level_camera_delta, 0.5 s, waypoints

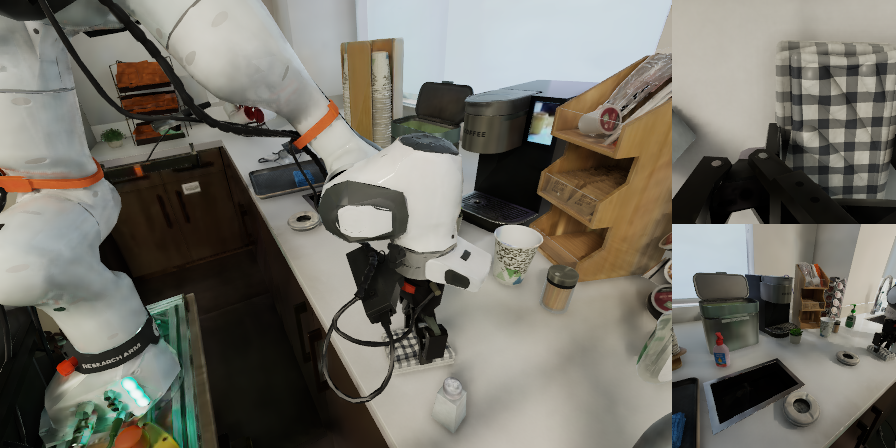R 97 458 381, 0 100 0, -15 0 99, 66. Camera 484, -4 49 87, 100 9 0

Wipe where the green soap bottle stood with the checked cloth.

R538475488499531500460
